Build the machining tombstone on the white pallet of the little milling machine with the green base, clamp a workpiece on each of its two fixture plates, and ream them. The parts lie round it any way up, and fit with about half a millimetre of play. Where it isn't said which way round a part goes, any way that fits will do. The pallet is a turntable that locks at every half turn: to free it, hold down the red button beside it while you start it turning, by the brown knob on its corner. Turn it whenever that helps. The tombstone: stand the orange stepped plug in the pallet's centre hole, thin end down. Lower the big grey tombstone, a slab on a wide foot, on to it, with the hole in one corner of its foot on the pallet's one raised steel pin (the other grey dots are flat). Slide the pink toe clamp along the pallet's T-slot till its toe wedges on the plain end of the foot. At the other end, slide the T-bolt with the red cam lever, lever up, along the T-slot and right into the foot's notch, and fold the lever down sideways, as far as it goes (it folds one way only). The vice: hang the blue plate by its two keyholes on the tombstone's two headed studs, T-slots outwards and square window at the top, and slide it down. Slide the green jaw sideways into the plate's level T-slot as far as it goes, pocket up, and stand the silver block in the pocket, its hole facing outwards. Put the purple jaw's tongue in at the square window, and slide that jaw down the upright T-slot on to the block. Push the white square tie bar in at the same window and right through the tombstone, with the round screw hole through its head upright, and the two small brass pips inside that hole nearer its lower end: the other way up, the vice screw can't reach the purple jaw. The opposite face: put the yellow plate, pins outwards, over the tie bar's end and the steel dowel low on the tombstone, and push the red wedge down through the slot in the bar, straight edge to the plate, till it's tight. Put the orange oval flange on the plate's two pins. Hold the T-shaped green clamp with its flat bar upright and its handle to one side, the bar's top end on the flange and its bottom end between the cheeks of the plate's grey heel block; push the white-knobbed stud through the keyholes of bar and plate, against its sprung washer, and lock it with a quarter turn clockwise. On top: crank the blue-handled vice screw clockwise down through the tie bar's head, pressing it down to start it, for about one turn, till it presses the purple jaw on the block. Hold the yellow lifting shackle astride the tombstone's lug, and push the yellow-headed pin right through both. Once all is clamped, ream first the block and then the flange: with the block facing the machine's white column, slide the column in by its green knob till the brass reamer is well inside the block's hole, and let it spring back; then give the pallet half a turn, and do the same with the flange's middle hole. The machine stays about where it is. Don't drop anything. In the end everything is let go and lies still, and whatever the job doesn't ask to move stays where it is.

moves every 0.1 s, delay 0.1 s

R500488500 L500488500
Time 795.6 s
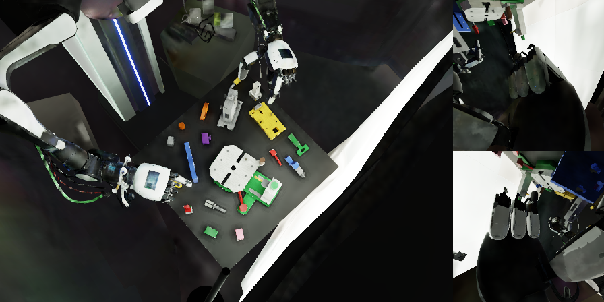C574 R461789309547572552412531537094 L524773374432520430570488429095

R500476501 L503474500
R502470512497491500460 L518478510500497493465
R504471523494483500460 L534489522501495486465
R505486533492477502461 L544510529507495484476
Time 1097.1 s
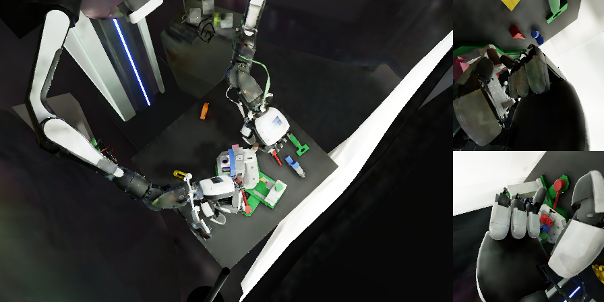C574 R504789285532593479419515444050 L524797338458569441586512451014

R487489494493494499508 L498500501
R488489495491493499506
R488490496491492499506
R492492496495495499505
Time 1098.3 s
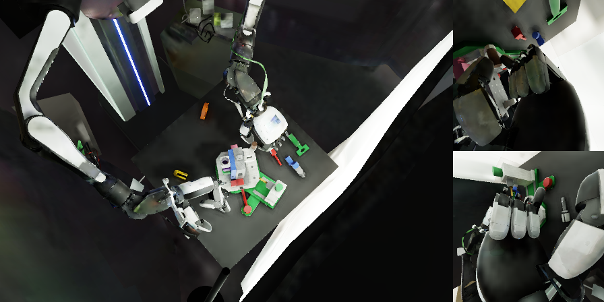C574 R495785282536586464432499427054 L523797338458569441587512452014

R499495499
R500495499
R500495500
R500495499
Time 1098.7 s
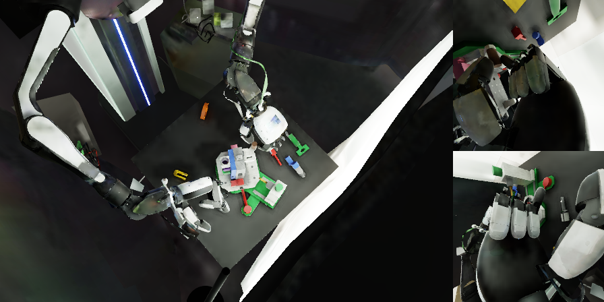C574 R495785282537586465432499427054 L523797338458569441587512452014

R500497499
hold
hold
hold
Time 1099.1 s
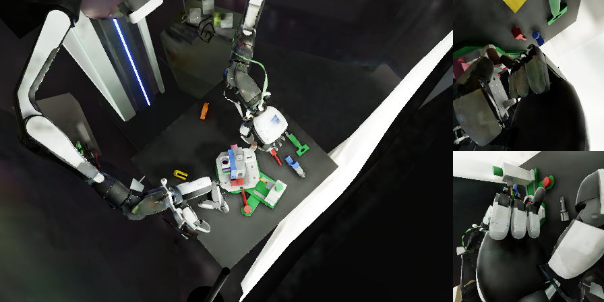C574 R495784282537586465432499427054 L523797338458569441587512452014

hold
L500500500500500500523
L500500500500500500523
L500500500500500500517
L501499499499500499511
L501499499499500499508
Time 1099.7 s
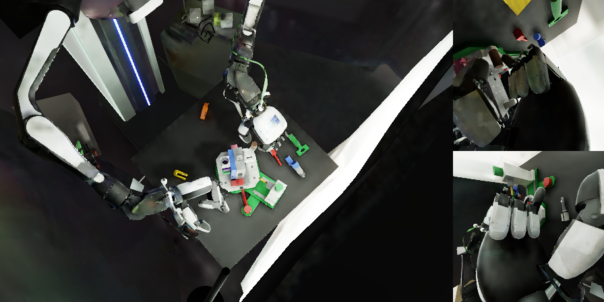C574 R495784282537586465432499427054 L523798339457569441587513452024

L501499500500500499506
L501499500500500500505
hold
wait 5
R504492508496495498480 L503490505
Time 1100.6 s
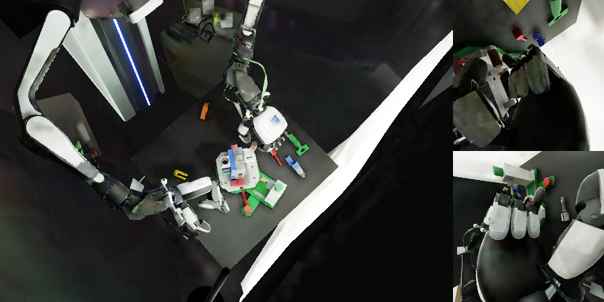C574 R495784282537586465432499427054 L523798339458569441587512452027

R507484515491490496480 L507479509
R508475519485485494487 L513468519493497499531
R507470518481483493495 L519463528487494498531
R506468515478483493500 L521472539484494495523
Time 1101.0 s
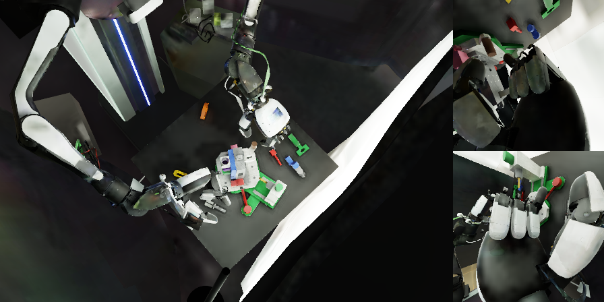C574 R498776288550575457447487416039 L525787343459563434588508452044

R505468513476484492500 L523482544482494493514
R505470513476484492500 L521492546486498491509
R504472513476484493500 L520495544488501491507
R505474512475484493500 L519494541489505492506
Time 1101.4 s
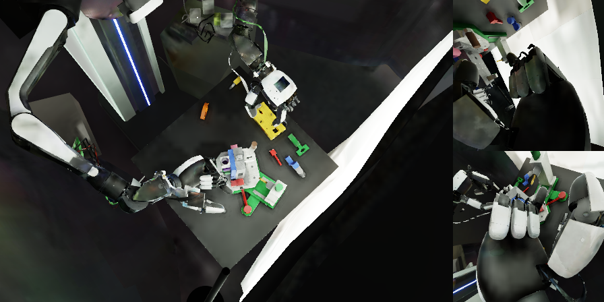C574 R500766293566555449463465414039 L531782355465548419590493457053

R505474512475485492500 L520495541492507491505
R505476512476485492500 L521495541495510491500
R505478512475485492500 L522494540497513491500
R505480511475486493500 L524493540501514492500
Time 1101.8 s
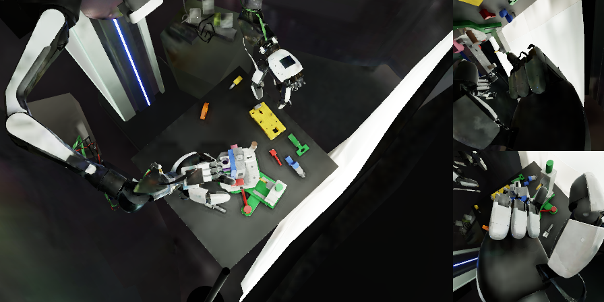C574 R503755299584525452478435427039 L536779371454537419581480445054

R506481511475486493500 L526491541504514493500
R506481512475485493500 L524490536506511494500
R506483512474485493500 L523490532507507493500
R507485512474486493500 L514493518504503495500
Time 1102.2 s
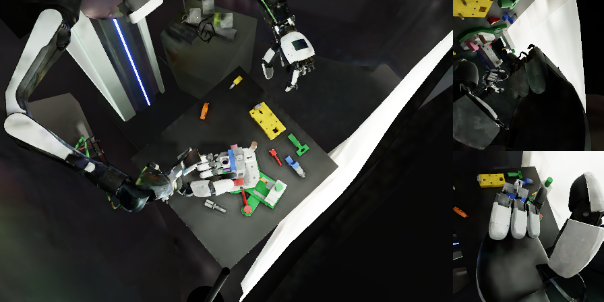C574 R504749304594501467484414452039 L543777384444543429570480432054

R508486513475486493500 L507496507502501497500
R508487513475485494500 L502498501
R508488513474485495500
R508489513474485495500
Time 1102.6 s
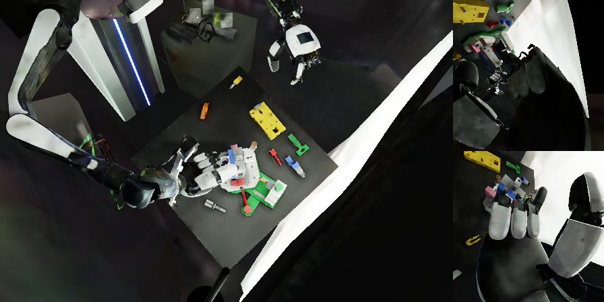C574 R506745309598488488485403479039 L545775386445546430569479431054

R508490512474485495500
R508492512474485496500
R509492512474485497500
R509493513474484498500
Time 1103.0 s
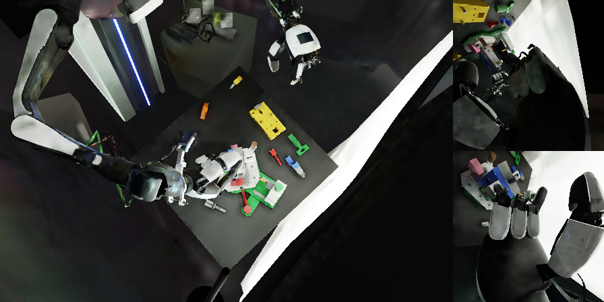C574 R508743314597484519481403517039 L545775386445546430569479431054

R509495514474484499500
R508496513474484500500
R508496513474484500500
R508498514474484501500
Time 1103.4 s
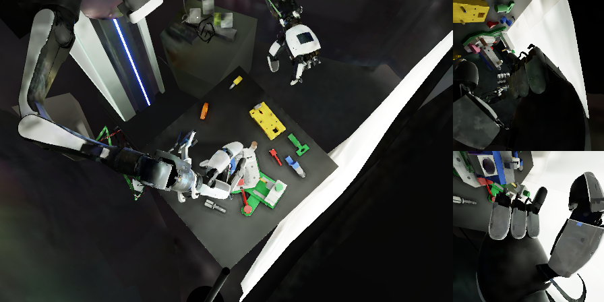C574 R510742316591494541475413543039 L545775386445546430569479431054

R508500516474483502500
R508500517474483503500
R508500516474483503500
R508501516474483504500
